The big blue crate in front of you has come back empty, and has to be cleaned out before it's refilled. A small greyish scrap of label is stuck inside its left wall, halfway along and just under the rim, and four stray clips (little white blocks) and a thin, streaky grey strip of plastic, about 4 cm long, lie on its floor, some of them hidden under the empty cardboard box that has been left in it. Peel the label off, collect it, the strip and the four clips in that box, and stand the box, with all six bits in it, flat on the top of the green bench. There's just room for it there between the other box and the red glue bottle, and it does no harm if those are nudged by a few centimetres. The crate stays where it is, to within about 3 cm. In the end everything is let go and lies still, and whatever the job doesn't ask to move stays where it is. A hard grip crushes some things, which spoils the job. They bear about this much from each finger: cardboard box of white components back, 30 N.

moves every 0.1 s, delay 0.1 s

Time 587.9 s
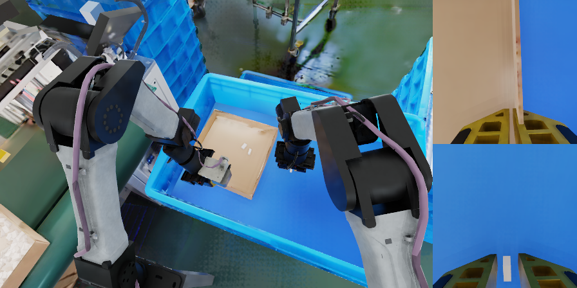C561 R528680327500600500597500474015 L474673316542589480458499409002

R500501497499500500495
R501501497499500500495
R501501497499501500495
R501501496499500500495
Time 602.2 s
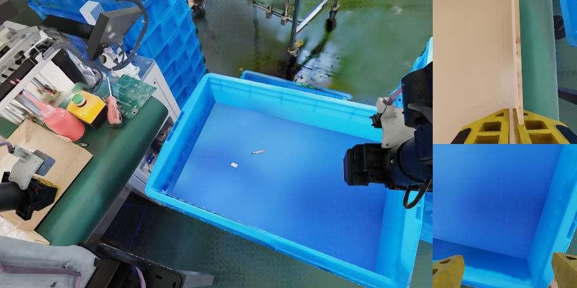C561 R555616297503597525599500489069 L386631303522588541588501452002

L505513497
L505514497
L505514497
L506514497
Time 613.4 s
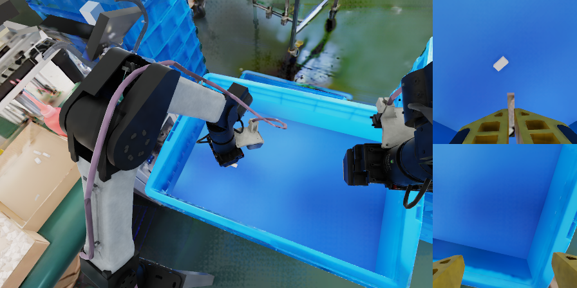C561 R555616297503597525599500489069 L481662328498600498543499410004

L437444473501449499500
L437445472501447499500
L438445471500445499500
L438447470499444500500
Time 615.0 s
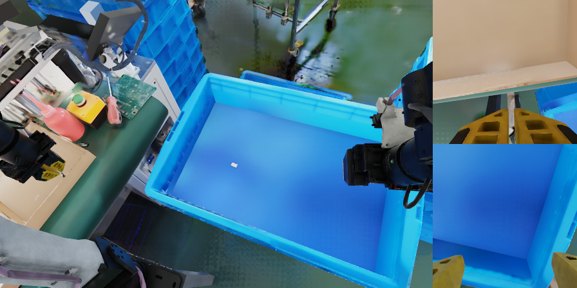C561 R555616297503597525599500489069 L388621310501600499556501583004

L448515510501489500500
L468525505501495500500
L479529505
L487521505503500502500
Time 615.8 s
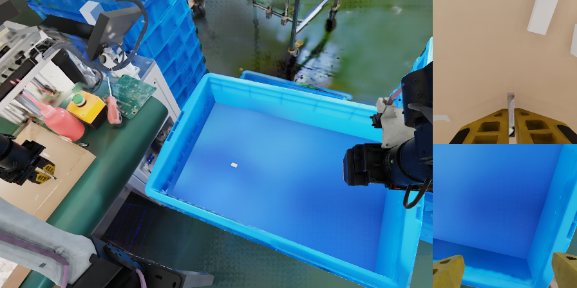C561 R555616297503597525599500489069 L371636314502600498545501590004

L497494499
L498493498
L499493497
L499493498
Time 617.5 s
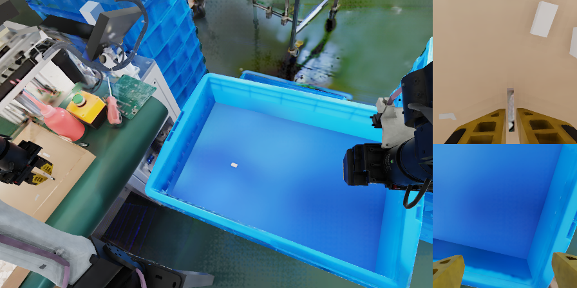C561 R555616297503597525599500489069 L371635314501600500545500590012

hold
hold
hold
L500489501
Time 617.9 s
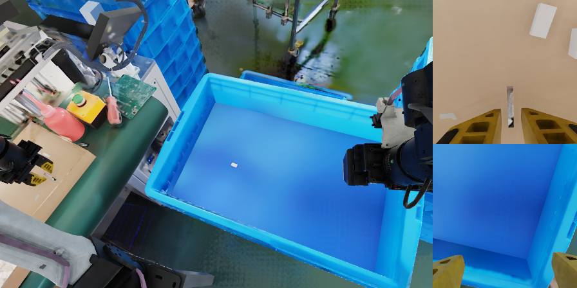C561 R555616297503597525599500489069 L370635314501600500545500590015

L502477500
L513461498
L525449496
L550455492
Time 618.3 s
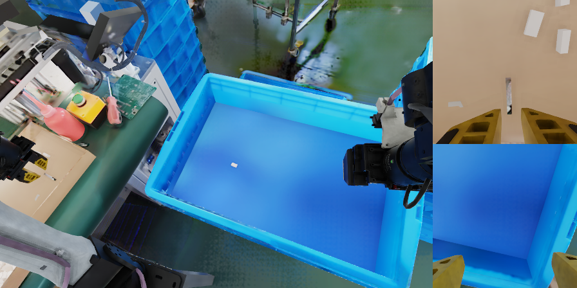C561 R555616297503597525599500489069 L371628314500600500544500590015

L569467491
L587488488497499497500
L593503484496497496500
L591513488496496497518
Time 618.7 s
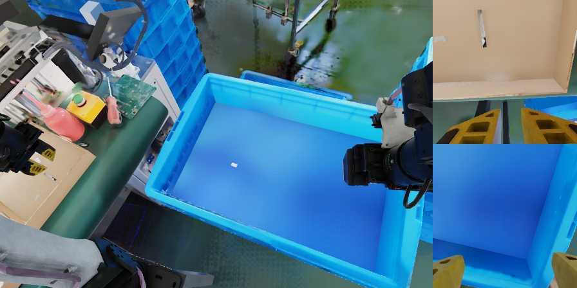C561 R555616297503597525599500489069 L391616312499600502548499588015

L588517494497494499518
L584523503498493500510
L580528510500491500500
L576534517501490500500
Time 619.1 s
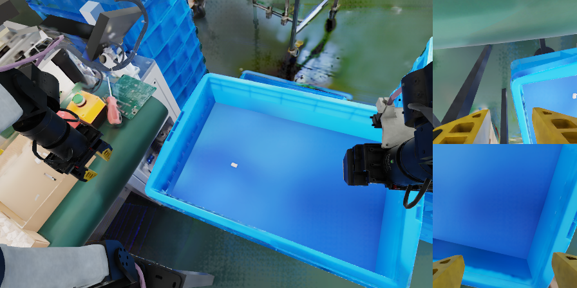C561 R555616297503597525599500489069 L421620311501600499552501585033

L573537523502489501500
L571543528501489501500
L570548530501489501500
L568550531501489501500
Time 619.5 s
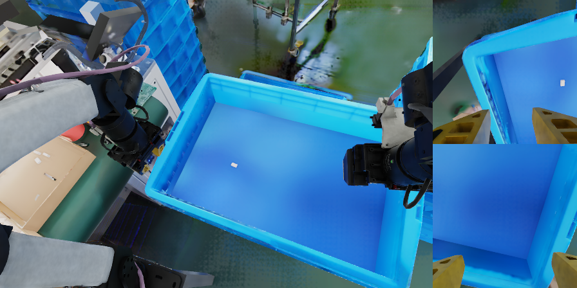C561 R555616297503597525599500489069 L446630316501600497553502585033

L569548536504490500500
L566552537505491500500
L563558533505492499500
L553564526503493500500
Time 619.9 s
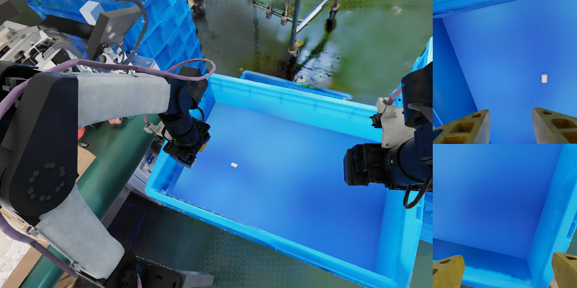C561 R555616297503597525599500489069 L468646326500600497550503586033

L545566521503493500500
L534560516503494500500
L526553511503495499500
L517541507502496500500
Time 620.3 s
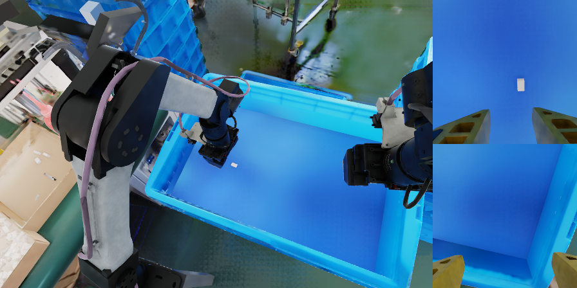C561 R555616297503597525599500489069 L482665332500600498547502588033

L513533504501497500500
L508522501
L505515497
L502511493
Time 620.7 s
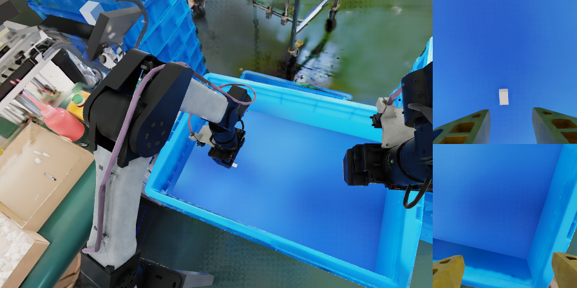C561 R555616297503597525599500489069 L485672335501600500545499589033

L501511492
L500511491
L500511491
L499510492
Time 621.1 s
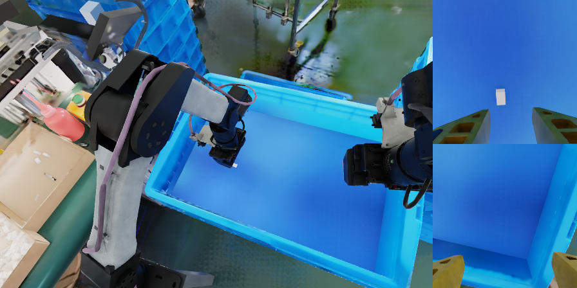C561 R555616297503597525599500489069 L486673336502600501545499589033

L498507493
L498504496
L498502497
L498501497
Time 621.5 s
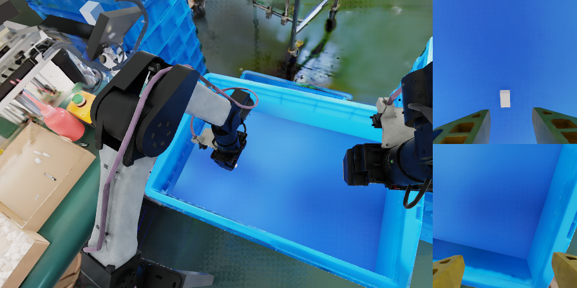C561 R555616297503597525599500489069 L486675334501600499545500590033

L497501497
L498501498
hold
hold
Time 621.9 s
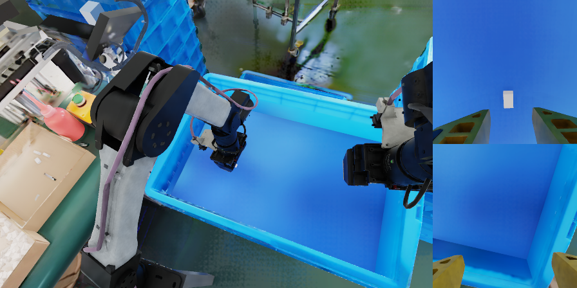C561 R555616297503597525599500489069 L486675334501600499544501590033

hold
L499504498501501501495
L499508496501501501495
L499512496
L500513497
L501511501
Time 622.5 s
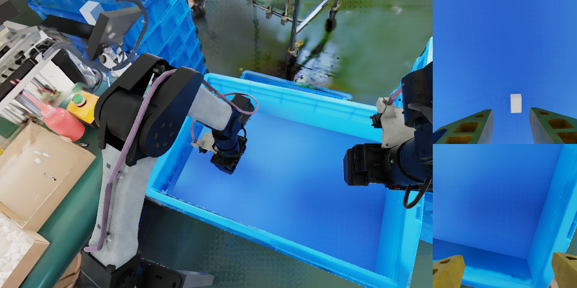C561 R555616297503597525599500489069 L486678332500600498545502589029

L501509503
L501507504
L501506504
L501504504
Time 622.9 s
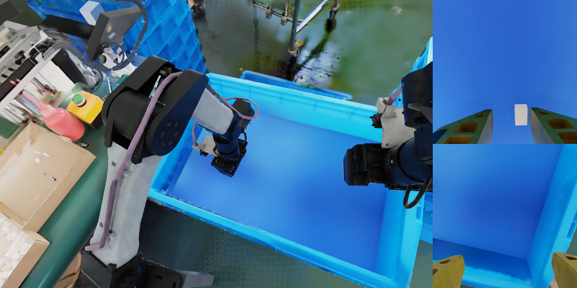C561 R555616297503597525599500489069 L485681331499600498545502589029

L501504504
L501503504
L501503504
L501503504
L501503504
L501503504
L501503504
L501503504
L501503504
L501503504502500499495
L501503504502500499495
L501503503501500500495
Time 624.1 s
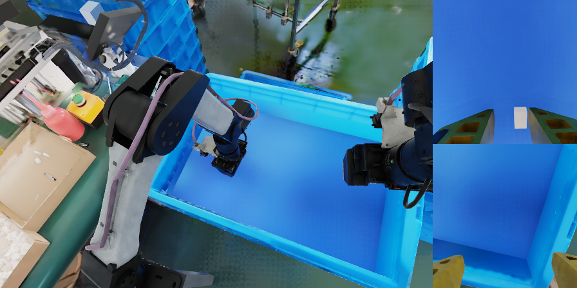C561 R555616297503597525599500489069 L486681332500600499545501589025

L500503502501500500495
L500502502501500500495
L500502501500500500495
L499503500500500500495
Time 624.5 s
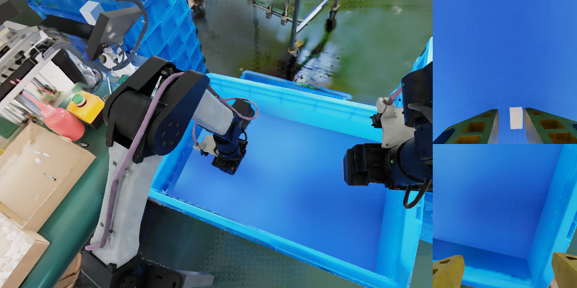C561 R555616297503597525599500489069 L486681332500600500545500589019

L499502500500500500495
L499502500500500500495
L499502500500500500495
L499502500500500500495
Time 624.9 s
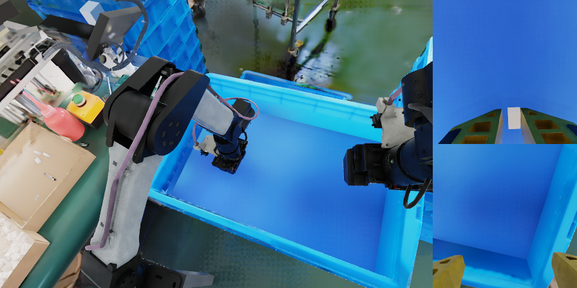C561 R555616297503597525599500489069 L486681332500600500545500589013

L499502500500500500495
L499502500500500500495
L499502500500500500495
L499502500500500500495
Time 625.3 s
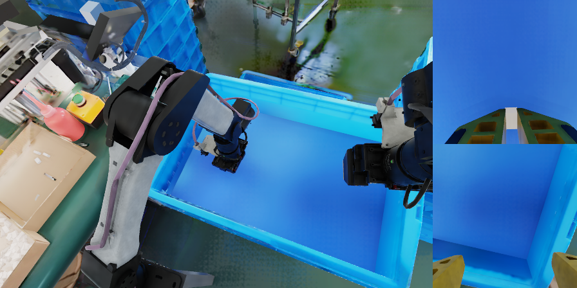C561 R555616297503597525599500489069 L486681332500600500545500589007

L499502500500500500495
L499502499500500500507
L499502500
L499502499
L499502500
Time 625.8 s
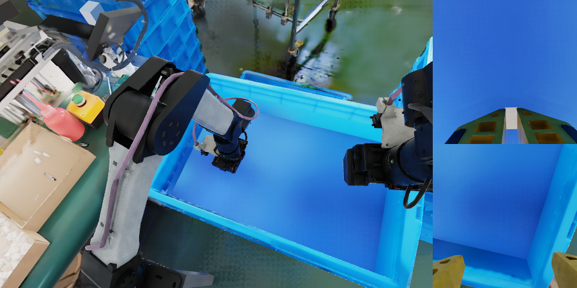C561 R555616297503597525599500489069 L486681332500600500545500589008

L499502499
L499502500
L499502500
L499502499
L496491499
L493479498
L485454496
L479429493499499500500
L469410497501497500500
L462404498502496499500
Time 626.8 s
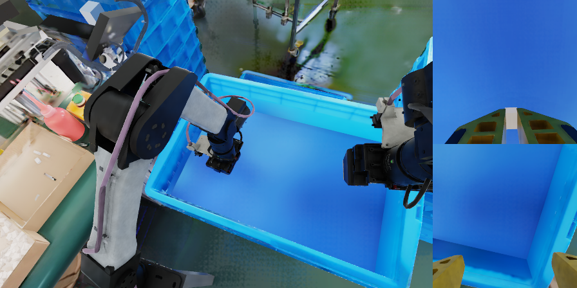C561 R555616297503597525599500489069 L482672330500600499544501590008

L447415488499495500500
L436427478496495502500
L427440471495495502500
L423447468495496502500
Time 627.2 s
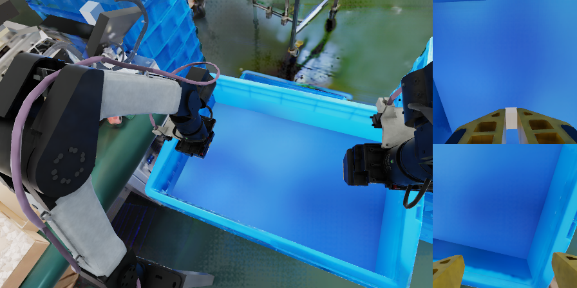C561 R555616297503597525599500489069 L467647330501600504536496593008

L422452468496496501500
L422455469497497501500
L423457469497498500500
L424458468497498500500
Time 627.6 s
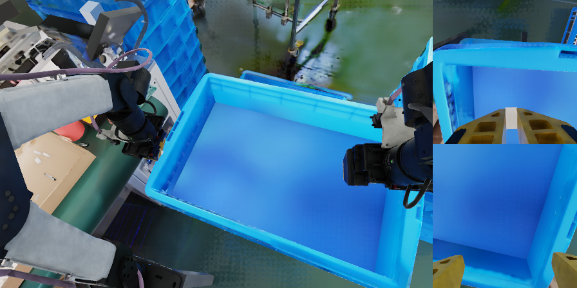C561 R555616297503597525599500489069 L441634324500600502525498597008

L424460469497499500500
L425460474498500499500
L423462481500501500500
L422465483501502500500
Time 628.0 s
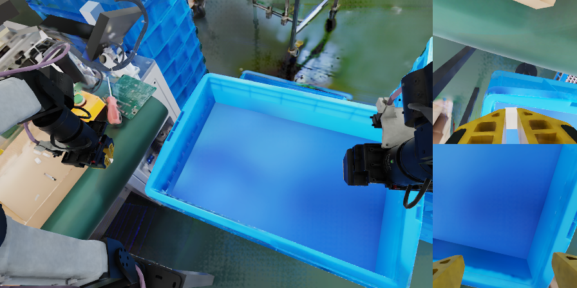C561 R555616297503597525599500489069 L413625317500600500513500599008

L423475485500502499500
L423482487499502499500
L422487492499503499500
L422489495500503499500
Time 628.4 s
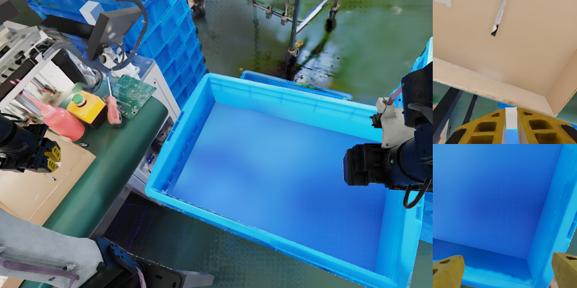C561 R555616297503597525599500489069 L385620314500600500506500600008

L433502496500504500500
L444513495500505500500
L467524495500505499500
L477528499502505501500
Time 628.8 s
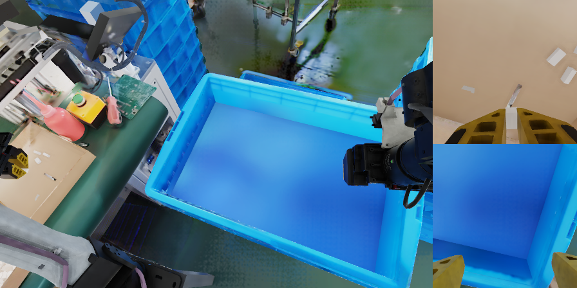C561 R555616297503597525599500489069 L363626313502600498506502600008

L486521501503504503500
L491515502504503503500
L493506501503502503500
L494499501503501502500
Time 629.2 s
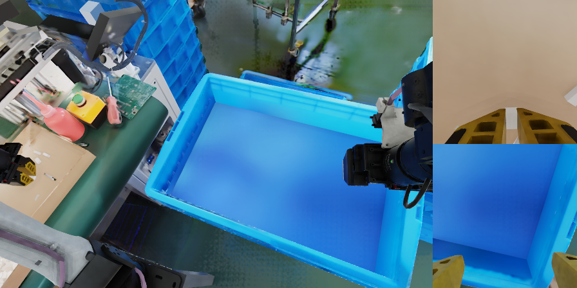C561 R555616297503597525599500489069 L360635313503600498509502600008

L495494500502501502500
L496492499
L497492498
L497492498
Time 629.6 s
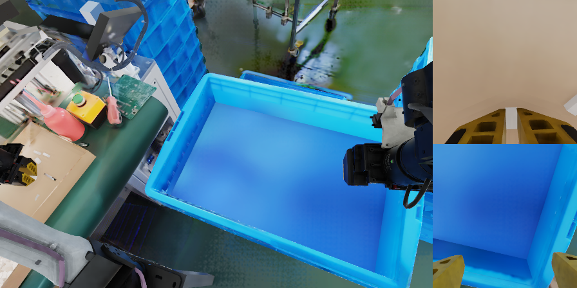C561 R555616297503597525599500489069 L359636313502600498509502600008

L498493498
L498493499
L499493500
L500493501
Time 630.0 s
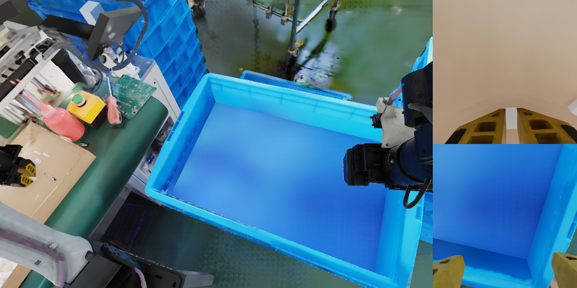C561 R555616297503597525599500489069 L358636313502600498510501600008

L500493501
L500493501
L500494501
L500496501
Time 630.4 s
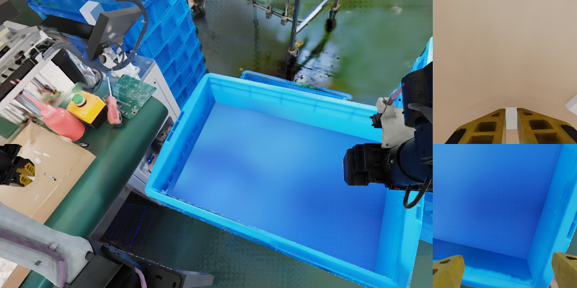C561 R555616297503597525599500489069 L358635313501600499510501600008

hold
hold
hold
hold
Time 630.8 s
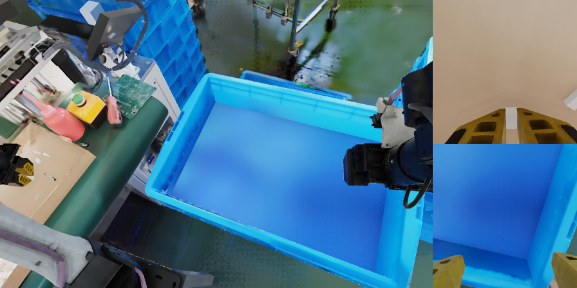C561 R555616297503597525599500489069 L358635313501600499510501600008

hold
L499500501501499500514
L499500501501499500512
L500500501501499500508
